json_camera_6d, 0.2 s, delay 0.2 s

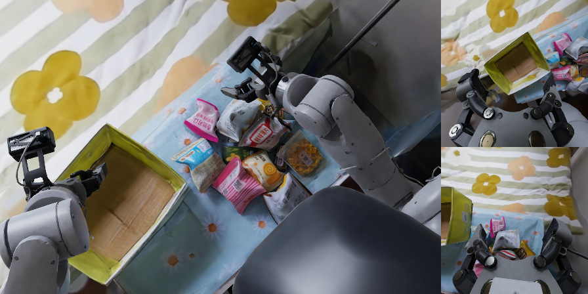R 41 -176 984, -64 -40 65, 63 -76 15, 121. L -282 57 818, -20 -26 95, 95 -31 11, 121. Camera 1179, 0 -18 -98
{"right": {"position": [0.041, -0.176, 0.984], "rotation": [-0.440, -0.504, -0.743, 0.627, -0.765, 0.147], "gripper": 0.121}, "left": {"position": [-0.282, 0.057, 0.818], "rotation": [-0.261, -0.917, -0.301, 0.945, -0.306, 0.113], "gripper": 0.121}}

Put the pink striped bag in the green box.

{"right": {"position": [0.041, -0.176, 0.984], "rotation": [-0.440, -0.504, -0.743, 0.627, -0.765, 0.147], "gripper": 0.121}, "left": {"position": [-0.230, 0.066, 0.826], "rotation": [-0.154, -0.988, -0.032, 0.984, -0.156, 0.084], "gripper": 0.121}}
